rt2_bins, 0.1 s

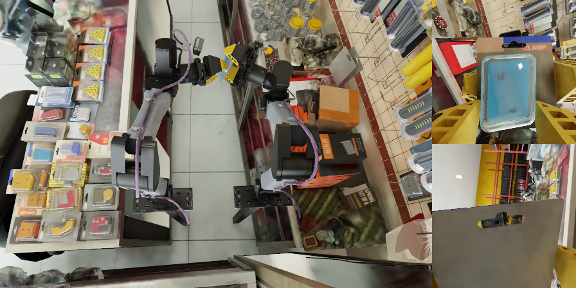R 372 -49 309, 45 89 10, 11 5 -99, 93. L 347 -33 299, 23 -96 -18, -27 -24 93, 53. Camera -156 24 994, 35 -4 -94, -5 -100 3

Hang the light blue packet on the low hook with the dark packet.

0 128 128 128 132 126 128 0 129 130 128 124 131 128 140
